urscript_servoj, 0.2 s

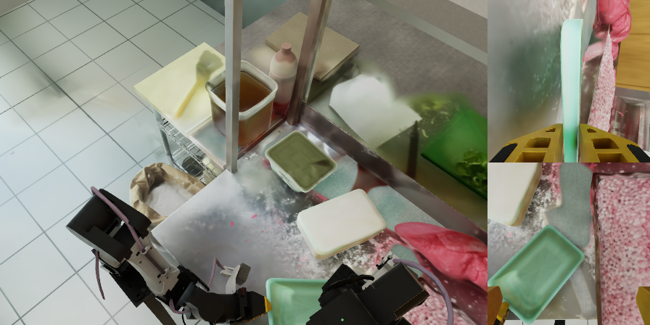R joints -13 76 98 -83 -6 -11, 277 -274 316, 51 0 -86, 0 -100 0, 94. L joints -75 98 26 45 -32 -105, 185 -119 78, 71 -60 -36, 27 -23 93, 10. Camera -11 -244 1056, 38 39 -84, 72 -70 0
servoj([-0.2211, 1.3253, 1.7160, -1.4416, -0.1026, -0.1910]) # right
rq_move(0) # right
servoj([-1.3122, 1.7042, 0.4594, 0.7939, -0.5617, -1.8282]) # left
rq_move(229) # left

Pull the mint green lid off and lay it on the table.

servoj([-1.3144, 1.7075, 0.4601, 0.7868, -0.5698, -1.8264]) # left
rq_move(255) # left
